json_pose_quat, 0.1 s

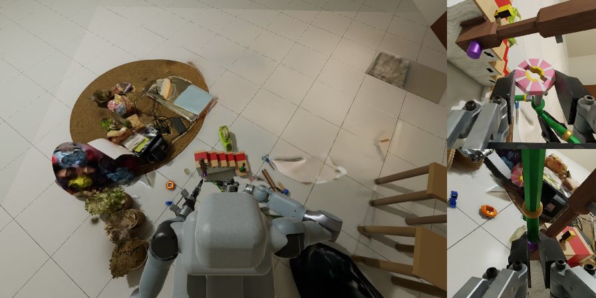R 306 51 300, 31 90 -32, 84 -10 54, 10. L 302 148 315, 89 -33 -32, 21 -33 92, 36. Camera 27 25 1453, 41 -1 -91, 0 -100 2
{"right": {"position": [0.306, 0.051, 0.300], "rotation": [0.182, -0.493, -0.644, -0.556], "gripper": 0.010}, "left": {"position": [0.302, 0.148, 0.315], "rotation": [0.435, 0.718, 0.380, 0.388], "gripper": 0.036}}

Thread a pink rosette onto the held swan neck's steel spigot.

{"right": {"position": [0.307, 0.051, 0.300], "gripper": 0.000}, "left": {"position": [0.306, 0.142, 0.320], "rotation": [0.443, 0.712, 0.386, 0.384], "gripper": 0.000}}
